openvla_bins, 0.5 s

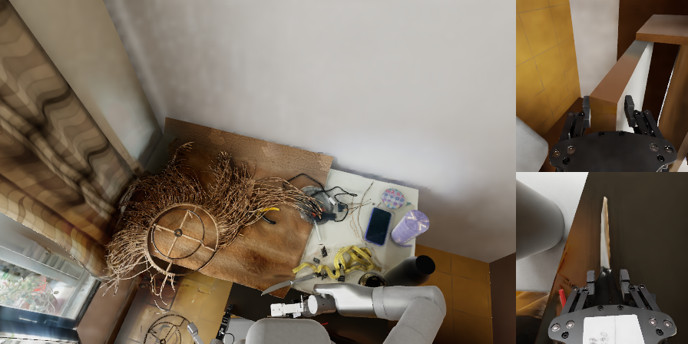R 129 563 1292, -36 48 80, -9 -87 48, 29. L -117 576 1349, 27 -56 79, 11 -79 -60, 39. Camera 1311, -1 -49 -87

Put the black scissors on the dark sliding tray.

127 134 140 128 128 128 0 128 128 128 128 128 128 0
